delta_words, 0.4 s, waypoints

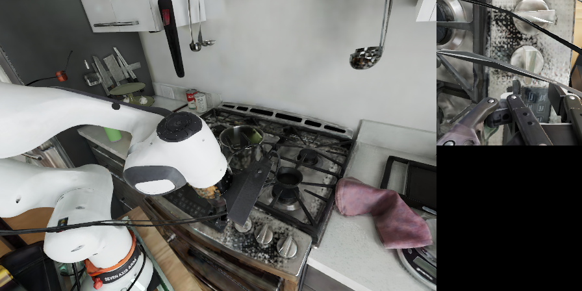R -8 477 382, 20 94 27, -53 33 -78, 36. Camera 583, -6 56 83, 99 10 0

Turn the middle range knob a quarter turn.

R right 5 up 7 near 6 cw 1 open 1
